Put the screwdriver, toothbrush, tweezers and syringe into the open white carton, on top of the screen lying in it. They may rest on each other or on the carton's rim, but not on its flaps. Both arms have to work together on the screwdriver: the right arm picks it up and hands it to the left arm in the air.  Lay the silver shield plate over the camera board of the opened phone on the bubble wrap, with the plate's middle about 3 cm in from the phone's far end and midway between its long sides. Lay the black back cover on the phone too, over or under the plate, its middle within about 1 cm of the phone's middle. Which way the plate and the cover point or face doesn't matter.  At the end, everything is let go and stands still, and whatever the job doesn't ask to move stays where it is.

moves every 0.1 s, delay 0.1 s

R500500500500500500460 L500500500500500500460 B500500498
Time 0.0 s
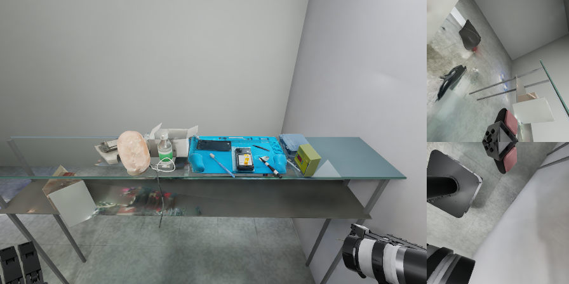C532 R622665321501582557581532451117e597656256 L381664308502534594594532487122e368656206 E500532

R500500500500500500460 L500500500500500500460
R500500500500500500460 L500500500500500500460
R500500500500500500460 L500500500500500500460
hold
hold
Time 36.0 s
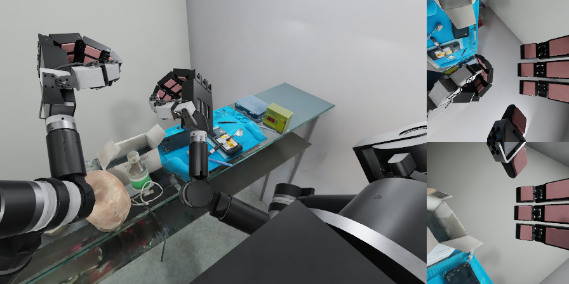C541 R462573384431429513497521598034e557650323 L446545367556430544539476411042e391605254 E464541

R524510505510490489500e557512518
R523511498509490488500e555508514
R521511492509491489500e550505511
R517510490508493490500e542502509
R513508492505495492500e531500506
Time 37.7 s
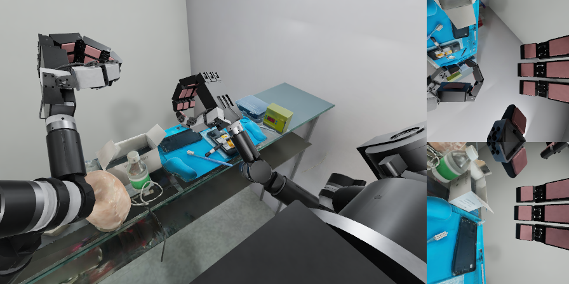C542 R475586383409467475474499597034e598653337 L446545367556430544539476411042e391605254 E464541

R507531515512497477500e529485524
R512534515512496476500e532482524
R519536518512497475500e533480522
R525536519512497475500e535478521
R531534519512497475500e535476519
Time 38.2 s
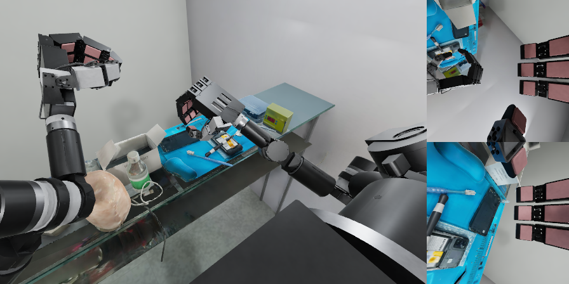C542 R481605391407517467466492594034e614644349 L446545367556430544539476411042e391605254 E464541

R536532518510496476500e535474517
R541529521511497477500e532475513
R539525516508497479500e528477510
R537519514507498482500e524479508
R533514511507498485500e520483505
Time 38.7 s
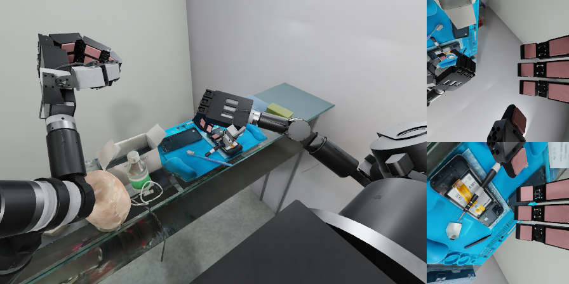C542 R500622399426560468456493589034e630632356 L446545367556430544539476411042e391605254 E464541

R525510508505499489500e515488503
R514505505502500494500e508493501
R505502502e503497500
hold
hold
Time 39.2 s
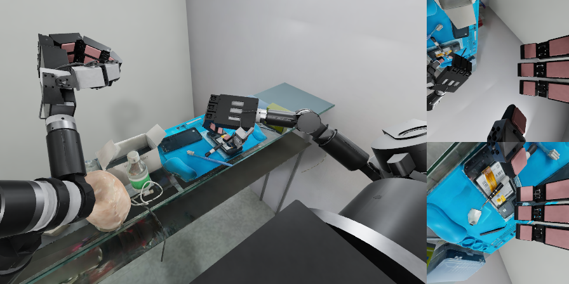C542 R509625402436571471454495588034e636627357 L446545367556430544539476411042e391605254 E464541

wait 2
R501501500
R501503500
R500504499
R500503499
R501503500
R501503500
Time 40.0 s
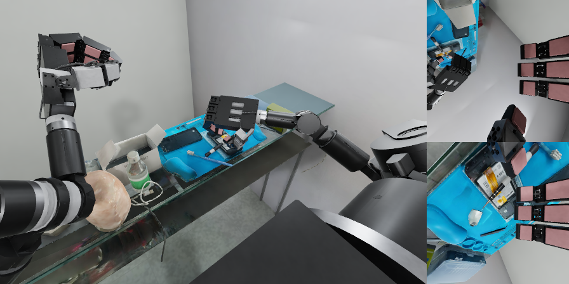C542 R510627402436571471454495588034e637627356 L446545367556430544539476411042e391605254 E464541

R500503500
R500503500
R501502499
R501502499
R500503500
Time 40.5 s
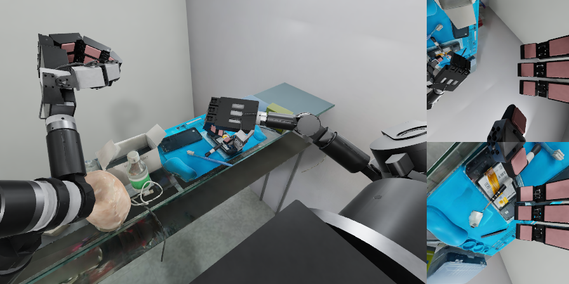C542 R510628401436571471454495588034e637628356 L446545367556430544539476411042e391605254 E464541

R500503500
R500503499
R501503499
R501502500
hold
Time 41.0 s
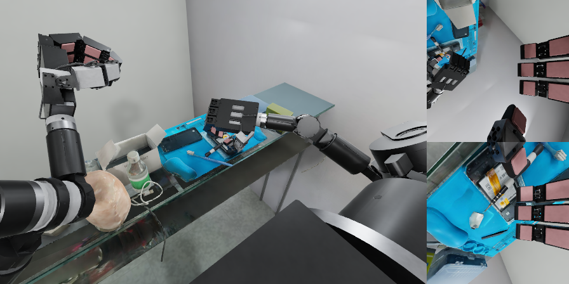C542 R510629401436571471454495588034e637628355 L446545367556430544539476411042e391605254 E464541

hold
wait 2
R499502500500499501500
R498504501499499501500
R498505500498499501500
R498504501499498501500
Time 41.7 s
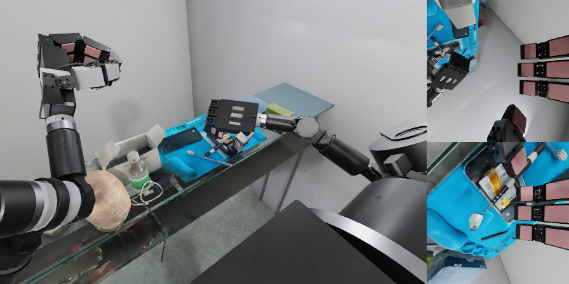C542 R510630402436570470453495588034e637629354 L446545367556430544539476411042e391605254 E464541

R498503501
R499503500499499501500
R499503500
R499502500499499501500
R500501500
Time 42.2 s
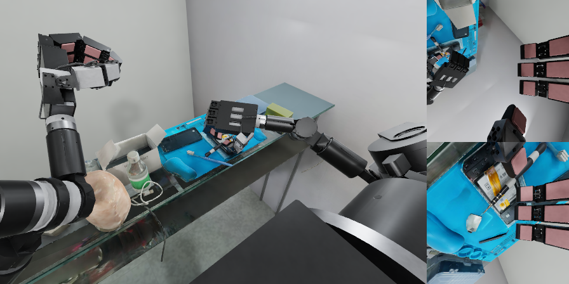C542 R509632402435569467451495587034e636631353 L446545367556430544539476411042e391605254 E464541

R500502500
R500503500
R500503500
R500502500
R499502500
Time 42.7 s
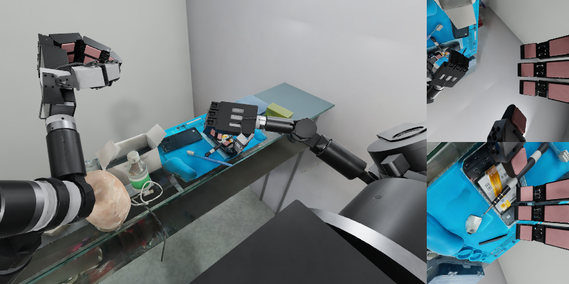C542 R509633402435568467450495587034e636632352 L446545367556430544539476411042e391605254 E464541

R500502500
R500502499
R500502500
R500503500
hold
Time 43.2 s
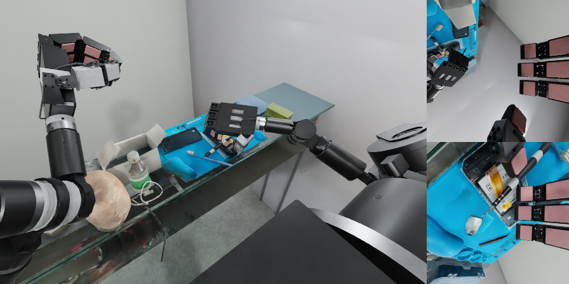C542 R509634402435568467450495587034e636632351 L446545367556430544539476411042e391605254 E464541

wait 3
R500500500
R499501501
R499502501
R499503500
R500503500
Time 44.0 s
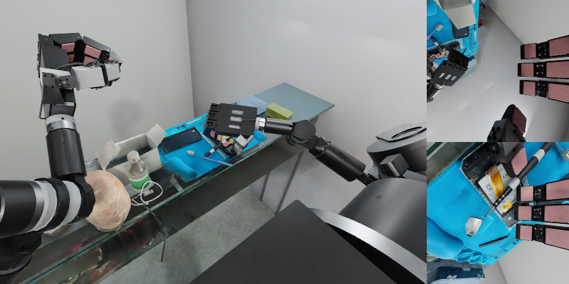C542 R509635402435568467450495587034e635633351 L446545367556430544539476411042e391605254 E464541

R500502501
R499502501
hold
hold
hold
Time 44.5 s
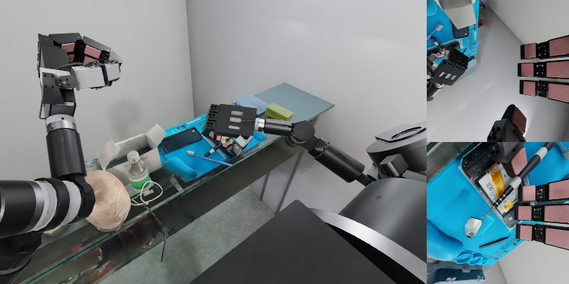C542 R509636403435568467450495587034e635633351 L446545367556430544539476411042e391605254 E464541

hold
R500500499500500500480
R500500500500500500480
hold
hold
hold
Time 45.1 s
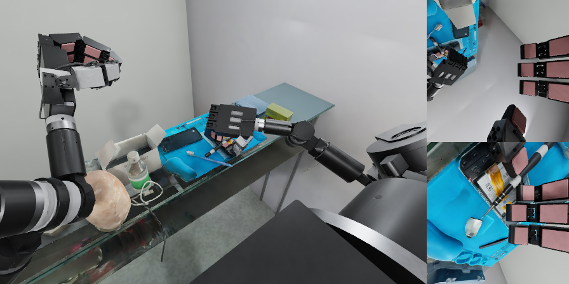C542 R509636403435568467450495587015e635633351 L446545367556430544539476411042e391605254 E464541

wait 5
R500494500
R500488500
R501489500
R500489500
R500487500
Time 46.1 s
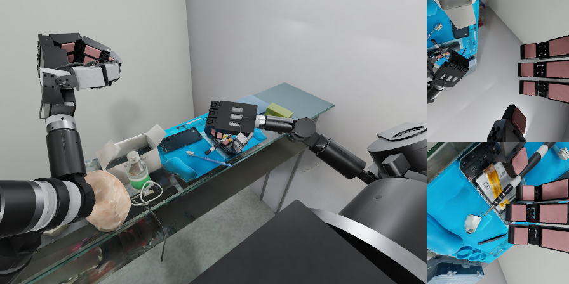C542 R509632402435568467450495587014e635631353 L446545367556430544539476411042e391605254 E464541

R500488501
R500495501
hold
hold
hold
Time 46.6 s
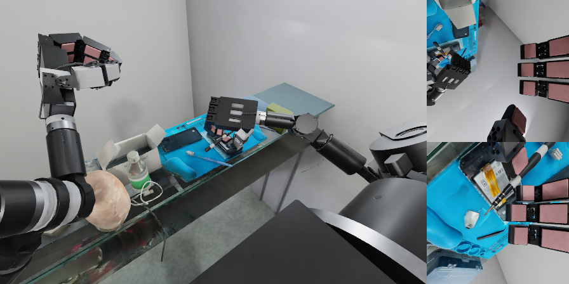C542 R508628403435568467450495587015e635630355 L446545367556430544539476411042e391605254 E464541

R497499499499500501500e499501500
R489495497499501504500e494505499
R479489494499503509500e488511497
R471484490497504513500e483515494
R466480487496504516500e478518493
R464475485495505518500e474521490
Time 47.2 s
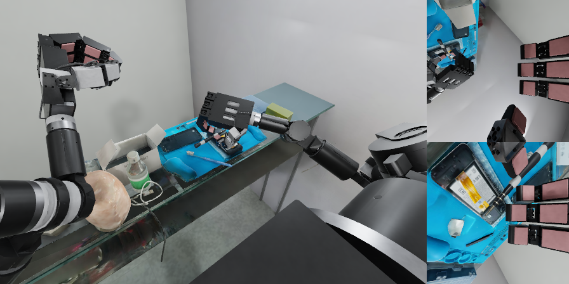C542 R498622400423556469456490589015e629635353 L446545367556430544539476411042e391605254 E464541

R465471482493506520500e470523487
R470468483493507522500e469523484
R475467483491507522500e469522482
R481468484490507521500e468522479
R486472484488507521500e470519479
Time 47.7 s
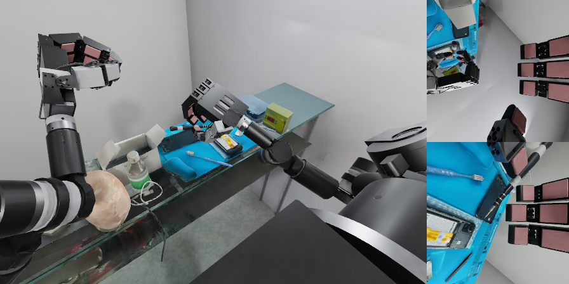C542 R483605393404517476474488596015e614646346 L446545367556430544539476411042e391605254 E464541

R493475487490508519500e473516479
R497479489491507516500e476513481
R500484492492505513500e480510483
R501489494493504510500e485507487
R501494497496503506500e491504493
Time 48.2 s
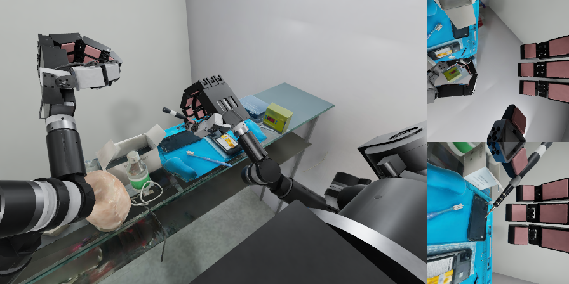C542 R480594387402484488488499599015e601653336 L446545367556430544539476411042e391605254 E464541

R500498498e497501498
hold
hold
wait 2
R499500502e497500499
R496498506498503502500e489501499
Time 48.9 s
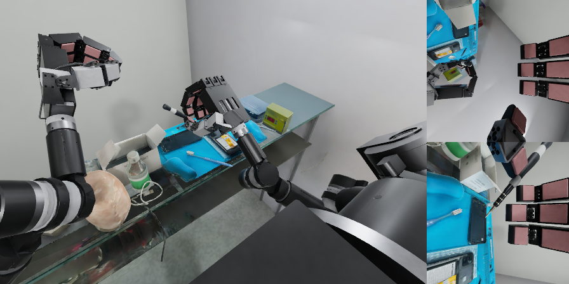C542 R480593387403480490490500600015e598654335 L446545367556430544539476411042e391605254 E464541

R492497512496506505500e478502498
R488495514495508508500e469502497
R486494515494511509500e461500495
R483493511493512511500e454499494
R482491506493512512500e450496491
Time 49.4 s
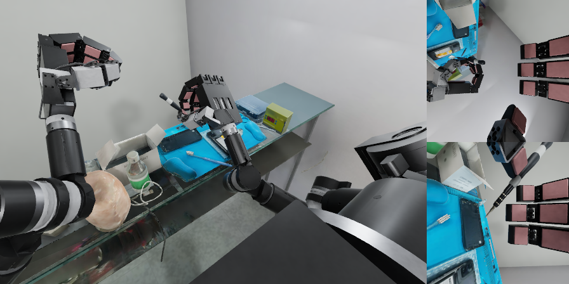C542 R476591394406467508505509599015e584654333 L446545367556430544539476411042e391605254 E464541

R481488499495513512500e447493489
R482484491496513513500e445489487
R483481483496512513500e446486485
R485479474498512513500e448483484
R488477467500511513500e453482482
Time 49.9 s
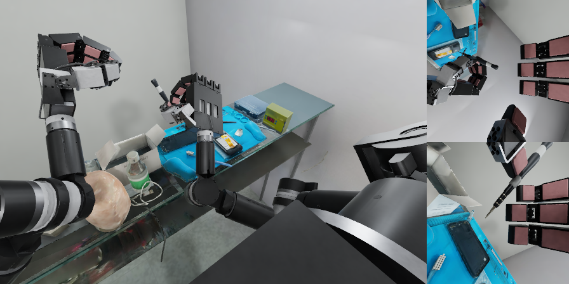C542 R468583391422448534526522594015e556649327 L446545367556430544539476411042e391605254 E464541

R492476463501510512500e458481481
R495477462501508511500e464482482
R498479463502506511500e470483483
R500482467502505509500e477486486
R500487475502504506500e483489489
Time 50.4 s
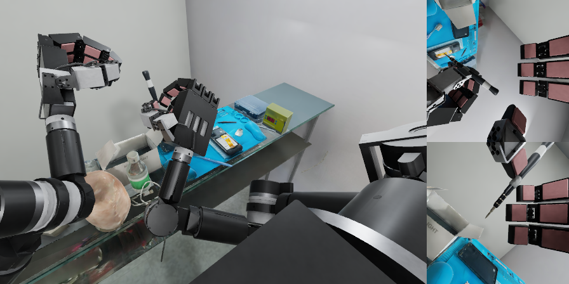C541 R465572372442432544536526589015e537640318 L446545367556430544539476411042e391605254 E464541

R500492485501502504500e491494494
R500497494e497498498
hold
hold
hold
